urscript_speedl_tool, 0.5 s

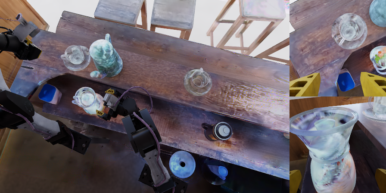R -202 960 198, -90 22 37, 39 4 92, 93. L -445 747 378, 28 91 32, 76 0 -65, 51. Camera 1121, 0 97 23, 100 0 0

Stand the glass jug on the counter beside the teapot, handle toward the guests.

speedl(in_tool([0.000, 0.002, -0.002, -0.01, 0.00, 0.01]), a=5) # right
rq_move(2) # right
speedl(in_tool([0.000, 0.000, 0.000, 0.00, 0.00, 0.00]), a=5) # left
rq_move(116) # left
